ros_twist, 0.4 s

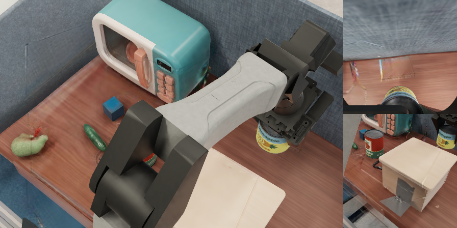R 462 -35 94, 45 -3 -89, -7 -100 0, 61. Camera -11 -175 849, 43 34 -84, 62 -78 0

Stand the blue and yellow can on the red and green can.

twist: {linear: {x: -0.033, y: 0.071, z: 0.102}, angular: {x: -0.01, y: 0.00, z: 0.15}}
gripper: {position: 0.048}
